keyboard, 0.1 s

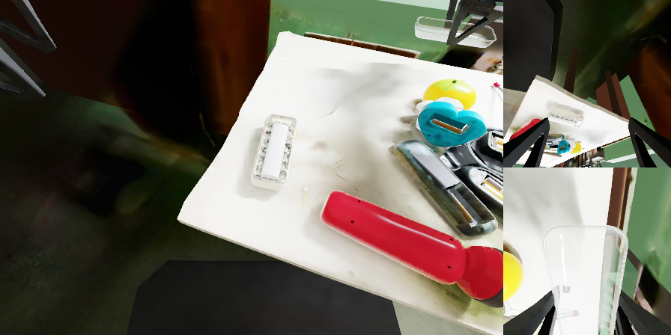R 399 244 459, 1 100 0, 32 -1 95, 54. L -234 150 219, 30 95 9, -29 0 96, 84. Base. Camera 326, 0 86 51, 100 0 0

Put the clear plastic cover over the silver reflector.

R> a5 r10 s5 q3 l1 x5
